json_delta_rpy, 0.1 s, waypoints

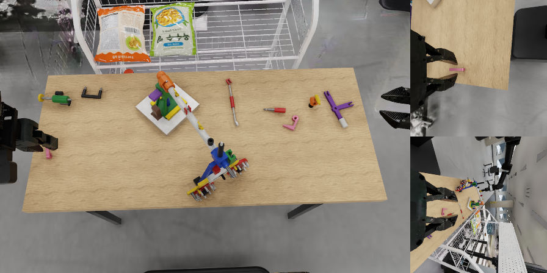R 473 -402 240, 33 91 -24, 94 -34 0, 37. L 473 445 34, 12 0 -99, -8 100 -1, 27. Camera 157 10 846, 38 -2 -92, -3 -100 0

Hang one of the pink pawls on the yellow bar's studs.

{"right": {"position": {"x": 0.2, "y": 0.0, "z": 0.4}, "grip": 0.40}, "left": {"position": {"x": -2.0, "y": 1.1, "z": -8.3}, "rotation": {"roll": 0.1, "pitch": 0.2, "yaw": 0.1}, "grip": 0.00}}
